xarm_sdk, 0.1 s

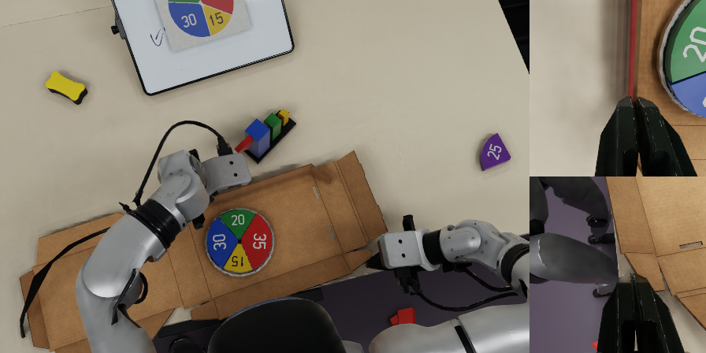R 148 -194 45, 10 72 -69, 99 -12 1, 0. L 326 36 46, 2 -14 -99, -100 -5 -1, 2. Camera 63 10 929, 29 -8 -95, -27 -96 0
right.set_servo_cartesian([147.9, -194.3, 45.4, 179.1, -46.4, 83.7])
right.set_gripper_position(0)
left.set_servo_cartesian([325.5, 35.7, 46.0, -179.4, -8.0, -86.9])
left.set_gripper_position(25)

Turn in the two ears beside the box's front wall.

right.set_servo_cartesian([150.4, -192.2, 36.3, 181.3, -45.2, 82.3])
left.set_servo_cartesian([325.5, 35.7, 46.0, -179.3, -8.0, -86.9])
left.set_gripper_position(0)
